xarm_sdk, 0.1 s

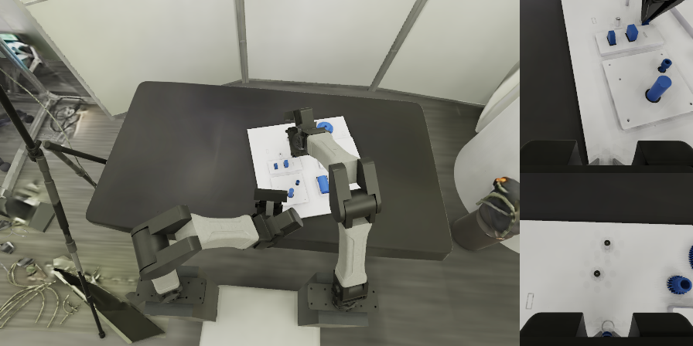R 474 -120 25, 52 14 -84, 25 -97 -1, 9. L 229 -31 19, 74 -4 -67, -4 -100 1, 15. Camera -95 -15 934, 47 2 -88, 5 -100 0
right.set_servo_cartesian([474.3, -120.2, 24.6, -179.5, -32.9, 14.2])
right.set_gripper_position(106)
left.set_servo_cartesian([228.6, -31.3, 19.4, 179.2, -47.7, -1.8])
left.set_gripper_position(171)

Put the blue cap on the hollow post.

right.set_servo_cartesian([482.1, -110.9, 72.6, -179.4, -35.1, 14.3])
right.set_gripper_position(0)
left.set_servo_cartesian([224.5, -25.7, 6.5, 180.3, -45.2, -2.6])
left.set_gripper_position(167)
